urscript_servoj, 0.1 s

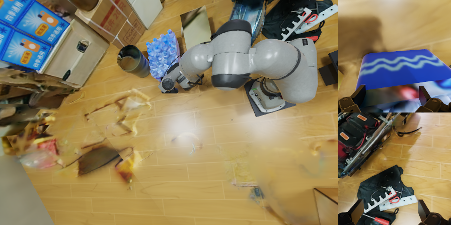R joints -4 -64 -8 -162 -1 127 -8, 348 -295 588, 50 2 -87, -2 -100 -3, 88. L joints 72 43 -10 -112 -50 162 -48, 319 797 154, 41 8 -91, 31 93 22, 88. Camera -68 629 1209, 11 24 -96, -29 -92 -27
servoj([-0.0757, -1.1169, -0.1389, -2.8217, -0.0185, 2.2113, -0.1462]) # right
rq_move(0) # right
servoj([1.2542, 0.7453, -0.1827, -1.9523, -0.8728, 2.8280, -0.8321]) # left
rq_move(0) # left

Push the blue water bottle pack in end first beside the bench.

servoj([1.2111, 0.7335, -0.1821, -1.9466, -0.8675, 2.7992, -0.9092]) # left
rq_move(1) # left
